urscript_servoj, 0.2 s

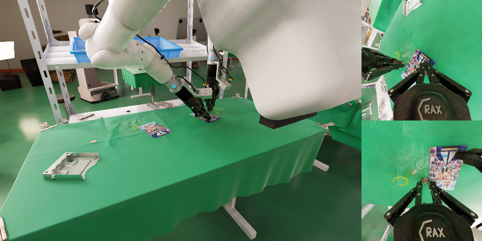R joints 113 -67 -91 57 -93 -79 -68, 441 -222 24, 0 0 -100, -19 98 0, 17. L joints -89 72 80 -70 83 49 11, 350 -149 15, -2 -71 -71, -70 52 -49, 0. Camera -345 385 381, 81 -43 -40, -47 -88 0
servoj([1.9801, -1.1700, -1.5937, 1.0001, -1.6223, -1.3846, -1.1832]) # right
rq_move(211) # right
servoj([-1.5574, 1.2616, 1.4037, -1.2274, 1.4470, 0.8470, 0.1980]) # left
rq_move(255) # left

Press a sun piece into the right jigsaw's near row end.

servoj([1.9793, -1.2122, -1.5899, 0.9529, -1.6175, -1.3846, -1.1953]) # right
rq_move(246) # right
